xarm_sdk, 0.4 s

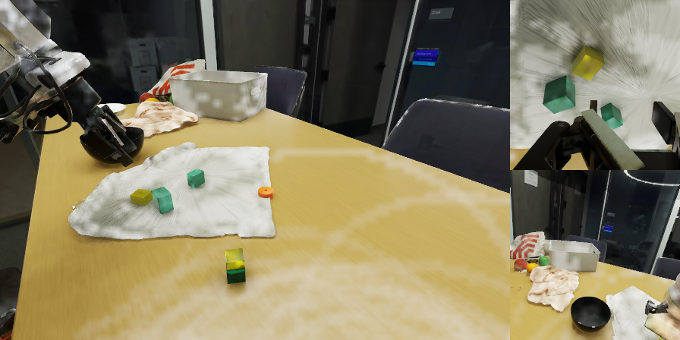R 420 193 106, 43 -21 -88, 62 78 11, 57. Camera 161 -338 334, 71 53 -46, 59 -80 -1
arm.set_servo_cartesian([419.5, 193.3, 105.8, 172.9, 27.5, 138.4])
arm.set_gripper_position(550)

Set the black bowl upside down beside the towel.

arm.set_servo_cartesian([437.4, 249.3, 111.7, 171.8, 35.0, 137.4])
